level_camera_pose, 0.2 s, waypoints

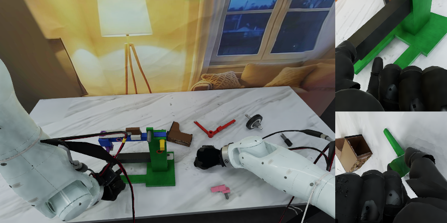R 144 684 416, 2 96 28, 98 4 -21, 22, tips 16 -129 201, 26 -146 198, -1 -111 118, 8 -116 107, 22 -114 97. L -183 601 336, 18 9 98, 25 96 -13, 38, tips -19 132 200, -8 169 194, -10 125 107, -2 127 93, 8 125 80. Camera 704, -1 70 72, 100 2 0
R536671354502596528598504479022t500500500i500500500m500500500r500500500l500500500 L454650334518509598525596487038t500500500i500500500m500500500r500500500l500500500

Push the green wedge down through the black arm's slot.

R536672353502596527598504478015t502497498i501504497 L449649329520511597516598486031t503503499i502497498
